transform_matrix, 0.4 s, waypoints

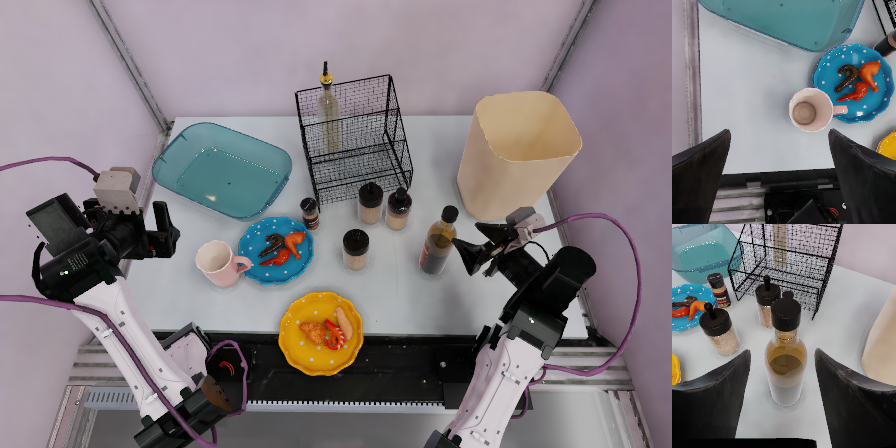R 198 -250 244, 83 56 -4, 56 -83 -1, 56. L 186 354 290, 81 -7 -58, -8 -100 1, 86. Camera -198 -23 943, 52 4 -86, 1 -100 -4
right matrix: 0.039 0.560 0.828 0.198 0.014 -0.829 0.560 -0.250 0.999 -0.010 -0.041 0.244; gripper: 0.056
left matrix: 0.577 -0.078 0.813 0.186 -0.041 -0.997 -0.067 0.354 0.816 0.005 -0.578 0.290; gripper: 0.086

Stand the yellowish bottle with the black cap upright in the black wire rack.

right matrix: 0.041 0.557 0.830 0.248 0.014 -0.831 0.556 -0.219 0.999 -0.011 -0.042 0.235
